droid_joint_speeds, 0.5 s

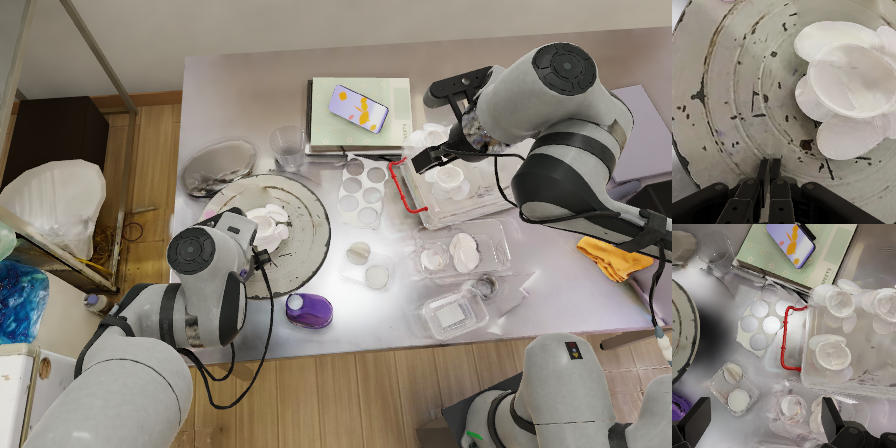R joints 70 -66 -56 -138 -55 104 37, 464 -338 350, 29 8 -95, 0 -100 -8, 90. L joints -23 5 -3 -141 -4 159 -23, 484 64 137, 20 -14 -97, 0 -99 14, 7. Camera 122 17 1100, 37 -16 -92, -39 -92 0

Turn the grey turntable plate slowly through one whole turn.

[0.00, 0.00, 0.00, 0.00, 0.00, 0.00, 0.00, 0.00, 0.12, 0.19, 0.04, 0.24, -0.06, -0.06, 0.21, 0.92]
